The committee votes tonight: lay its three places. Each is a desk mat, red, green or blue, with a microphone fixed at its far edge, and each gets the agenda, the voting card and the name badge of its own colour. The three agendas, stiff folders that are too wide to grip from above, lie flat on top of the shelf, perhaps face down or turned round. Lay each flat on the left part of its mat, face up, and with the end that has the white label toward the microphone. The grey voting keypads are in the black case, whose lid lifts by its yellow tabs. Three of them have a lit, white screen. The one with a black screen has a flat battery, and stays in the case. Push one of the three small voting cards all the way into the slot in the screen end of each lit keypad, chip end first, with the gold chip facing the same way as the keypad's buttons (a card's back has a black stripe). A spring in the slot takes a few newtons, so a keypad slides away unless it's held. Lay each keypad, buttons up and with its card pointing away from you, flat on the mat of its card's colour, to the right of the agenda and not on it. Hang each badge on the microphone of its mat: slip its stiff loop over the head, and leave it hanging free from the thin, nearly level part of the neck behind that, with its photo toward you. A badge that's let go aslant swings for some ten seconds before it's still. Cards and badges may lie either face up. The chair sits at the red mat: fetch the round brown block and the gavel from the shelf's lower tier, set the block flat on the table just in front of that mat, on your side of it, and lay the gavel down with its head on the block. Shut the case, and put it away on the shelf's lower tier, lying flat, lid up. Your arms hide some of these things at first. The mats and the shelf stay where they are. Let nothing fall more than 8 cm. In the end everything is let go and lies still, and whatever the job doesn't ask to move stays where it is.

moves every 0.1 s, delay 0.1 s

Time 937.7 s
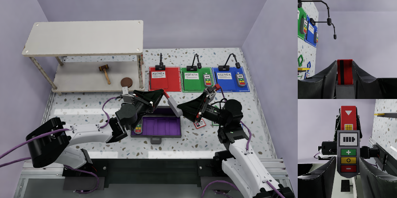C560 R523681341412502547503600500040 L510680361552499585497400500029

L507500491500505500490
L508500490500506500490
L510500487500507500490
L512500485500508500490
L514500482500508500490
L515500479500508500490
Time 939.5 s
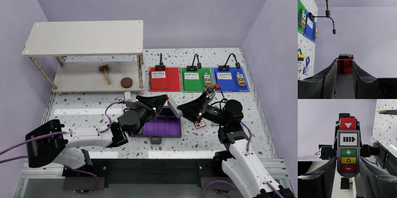C560 R523680339411502545502600501040 L512679355552499586497400500029

R501501505 L506502486500508500490
R502501505499503500490 L506503487500508500490
R502501506499503500490 L507502488500507500490
R502501506499503500490 L508502490500507500490
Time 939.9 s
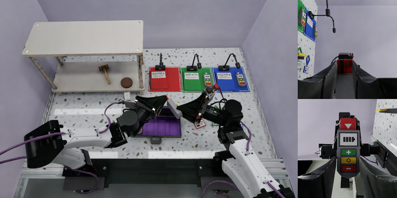C560 R522680339410502544502600501040 L511679354553499585497400500029

R502500506499504500490 L508502490500506500490
R503500506500504500490 L508502490500506500490
R503500506500504500490 L504501492500505500490
R503500506500504500490 L499500494500503500490
R502500506500504500490 L495499496500502500490
R503500506500504500490 L491498499500500500490
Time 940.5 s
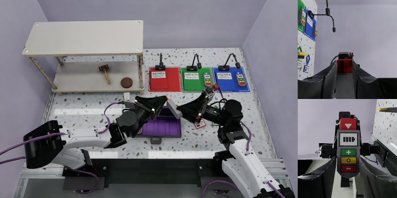C560 R522680338410502543502600501040 L511679353554498584497400500029

R503500507499504500490 L493498500
R504501509499505500490 L495498502
R504501510500506500490 L495499503500498500518
R504502510499506500490 L496500504500498500518
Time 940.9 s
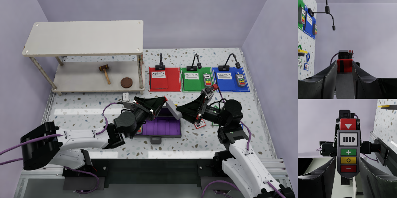C560 R522680338409502541502600501040 L510679352555498584497400500029

R505502510499506500490 L496500504500498500517
R503501504 L493501509499495500500
L493502509499494500500
R498499493500497500490 L492502511499493500500
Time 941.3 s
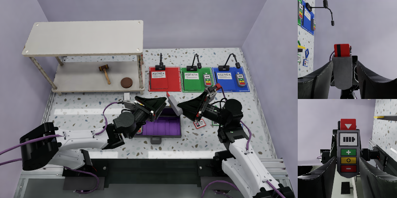C560 R524680343414503550503600500040 L511678350559498581497400500045

R497499491501495500490 L491502511499493500500
R497499492500496500490 L484502510499494500500
R498501494500496500490 L478502508499495500500
R498501494500497500490 L473502506499496501500
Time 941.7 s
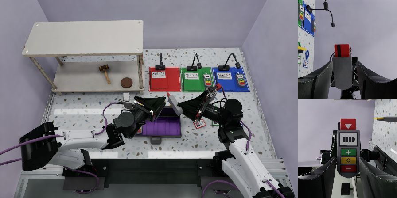C560 R524680343413502550503600500040 L509679351557498582497400500045

R498501495 L471501505
R498501503503500497490 L481503504
R498502510505502493490 L490507503
R498503521509505488490 L499509502499501502500
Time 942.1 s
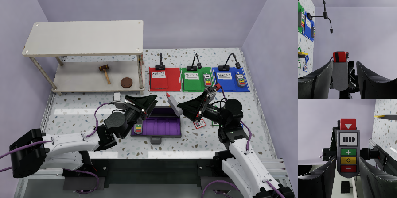C560 R523680342413503549504600502040 L501676352553496585495400499045

R498504529513508483490 L502510501498502502500
R501510536514511480490 L503510502500502507500
R503515539514513477490 L505510503502503511500
R507520540512513476490 L507513504504504518500
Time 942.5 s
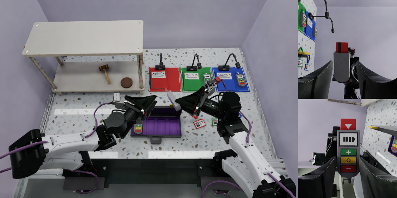C560 R523681350416510554519597511040 L501679352554498584498400499045

R509521540512513475490 L509512504506506523500
R513523540512513474490 L511509504508507527500
R514525539511513473490 L512505504509508528500
R517526538510512472490 L511505503509508528500
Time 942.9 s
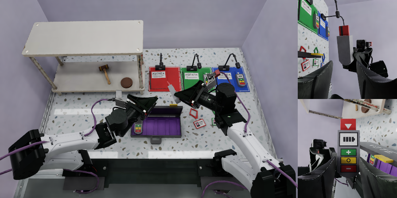C560 R525687362427522564542589517040 L503682353558506582519402494045

R518526538509512472490 L510508502509509529500
R521526537508511472490 L508510502509509530500
R523527535508511472490 L507509502509509530500
R525526533507510471490 L505507502509510530500
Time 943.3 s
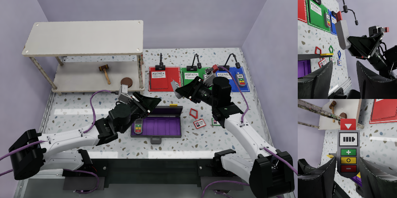C560 R530695372440535572564575516040 L505685353561516578542410485045

R527525532507510471490 L503507501509510529500
R528523532506510471490 L501506501509510529500
R529522531506510471490 L500507500509511529500
R530521529505509470490 L499506500508511529505
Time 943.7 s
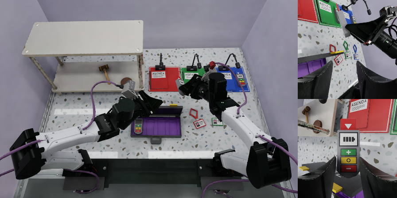C560 R537702380456545577581557513040 L505687353562526574561425475045

R532520527505509470490 L498505500508511529505
R533517525504509470490 L496505500508511529500
R534516524504509470490 L494506500508512529500
R535514523503510470490 L493506500508512529500
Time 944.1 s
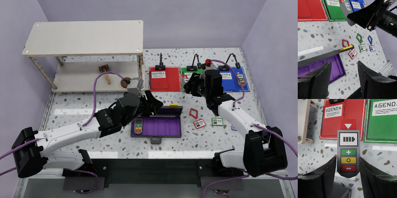C560 R545709387474553581594534508040 L504689352561538569575445464050

R536513522503510470490 L492505500507513529500
R533509519503509473490 L491504500507513528500
R530505516503508475490 L490503500507513528500
R521499512503506483490 L488503500507514528500
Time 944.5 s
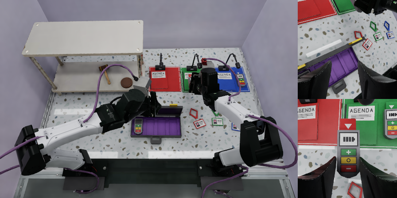C560 R554714391493558581599510502040 L502691352558549565581467452050

R514494509504505488490 L488503500506514528500
R508493507504504493490 L487503500506514528500
R505493506503503495490 L486503501505514527500
R504493506503502497490 L486504501505515527500
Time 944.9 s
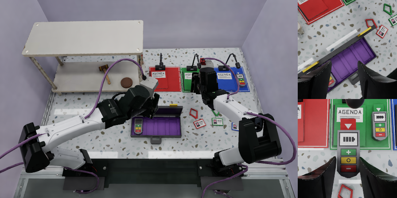C560 R556715392499558582600503500040 L499692352552560561580490441050

R503493506503502497490 L486503501505515527500
R502494505502502498490 L485503502505515527500
R501496503 L485502502504515527500
R500498502 L484502503504516527500
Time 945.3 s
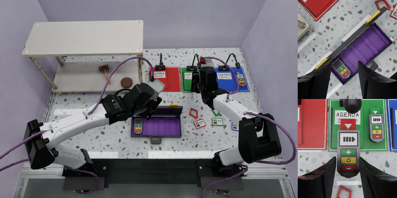C560 R557713393501556583600500498040 L495694351544570556571510430050

L484501505504516527500
L483502506504516527500
L482501507504516527500
L482501508503515527500
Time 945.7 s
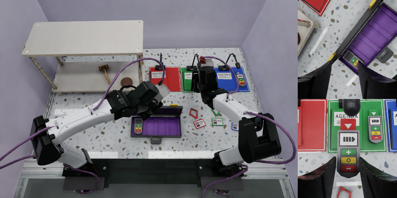C560 R557713393502556583600500498040 L492696352535579550555526421050

L481501509503515527500
L481501510502515527500
L480501511502515527500
L480501512501516527500
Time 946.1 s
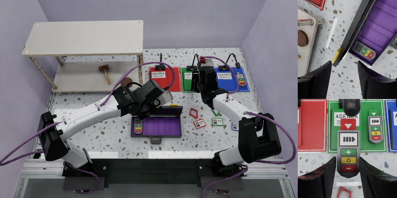C560 R557713394502556583600500498040 L488698353523586546535537414050

L481501513501516527500
L481502514500516526500
L482503513500516526500
L484509512500513522500
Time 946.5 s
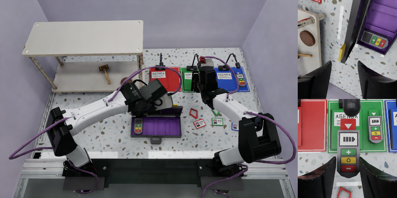C560 R557713394502556583600500498040 L485701355511590542513541410050

L486514511500510518500
L490519506502507512500
L491525501503504509500
L493524486507502506500
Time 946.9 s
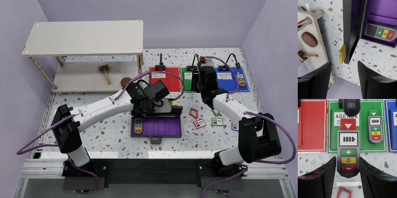C560 R557713394502556583600500498040 L482707356502592540500540408050

L498515474512501503500
L502508464517500500500
L503504459520499497500
L501501471518497496500
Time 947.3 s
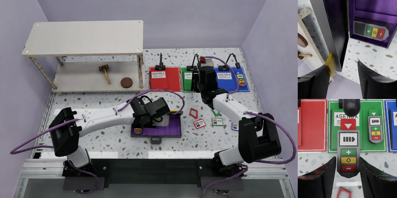C560 R557713394502556583600500498040 L481714345499588548493548412050

L500507476518495496493
L500511478519494496493
L499511480518495496494
L499518479518496497500
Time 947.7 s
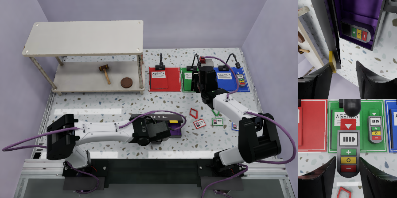C560 R557713394502556583600500498040 L481718335500581559493559420044

L499523483519495496500
L499522488517495497500
L499525490516496498500
L500520495515496496500
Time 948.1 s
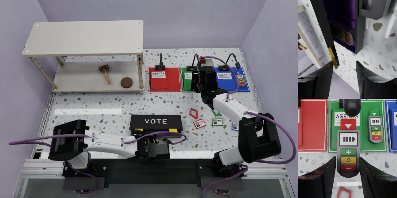C560 R557713394502556583600500498040 L480726329500573568494568427043

L501518497515497496500
L500512498512498497500
L501509500511498498500
L501507502511498498500
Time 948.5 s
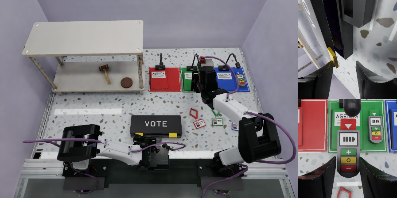C560 R557713394502556583600500498040 L480732327501568573497573432043

L500508502510499499500
L499508501510500500500
L499504502509500499500
L499503502509500499500
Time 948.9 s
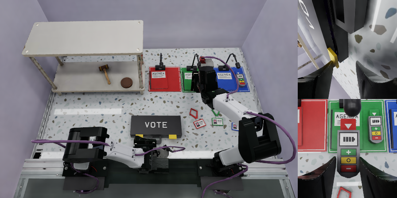C560 R557713394502556583600500498040 L480736327501565576498576435043

L499503503509500500500
L499504503509500501500
L498503503508500501500
L498502502506500500500
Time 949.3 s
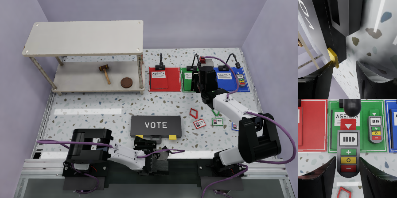C560 R557713394502556583600500498040 L480737327501561579498579439043

L499502502504499500500
L498502501503499500500
L498502501503500500500
L498502501503500500500
